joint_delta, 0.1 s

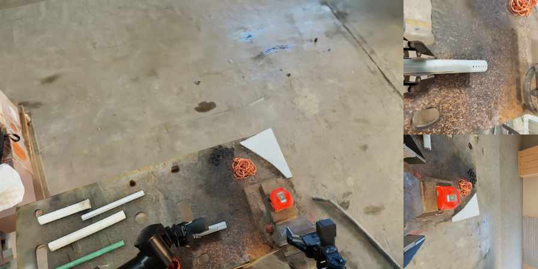R joints 22 -8 -25 -152 14 72 50, 355 -338 245, 79 19 -58, 24 -97 0, 107. L joints -14 26 -52 -110 -11 60 -38, 360 21 23, 22 -46 -86, -95 -30 -8, 27. Camera 80 -5 1337, 49 1 -87, 2 -100 0

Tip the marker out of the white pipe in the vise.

L499500497499497503500488
